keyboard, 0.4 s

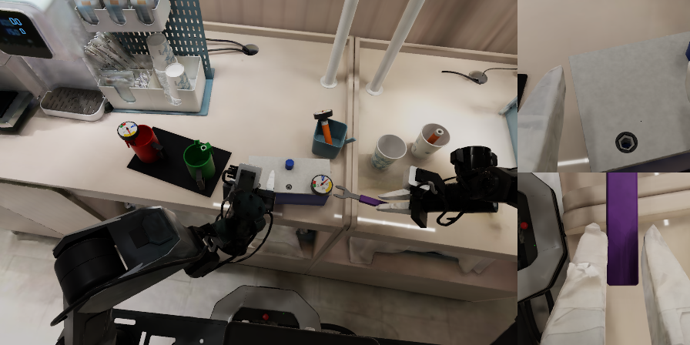R 284 656 256, -68 70 22, 31 1 95, 16. L -5 609 309, 22 35 91, 97 2 -25, 62. Camera 762, 0 89 45, 100 0 0

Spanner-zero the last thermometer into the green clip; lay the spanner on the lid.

R> x16 L> d45 f2 s13 e1 l1
